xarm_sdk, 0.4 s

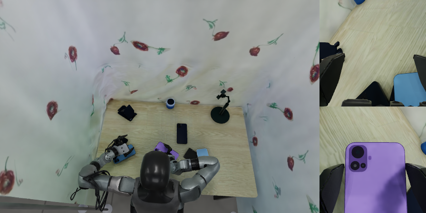R 236 -1 97, 69 51 -51, 72 -50 48, 71. L 264 194 94, 70 -58 -41, -71 -51 -49, 81. Camera -86 -6 1206, 48 3 -87, 9 -100 1
right.set_servo_cartesian([236.0, -1.0, 97.5, 136.7, -46.0, 89.2])
right.set_gripper_position(733)
left.set_servo_cartesian([264.5, 194.4, 94.0, -129.9, -50.1, -96.8])
left.set_gripper_position(841)

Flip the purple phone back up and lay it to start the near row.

right.set_servo_cartesian([243.0, -0.5, 78.2, 149.9, -43.8, 62.7])
right.set_gripper_position(305)
left.set_servo_cartesian([264.3, 222.5, 80.3, -149.4, -49.8, -69.3])
left.set_gripper_position(850)
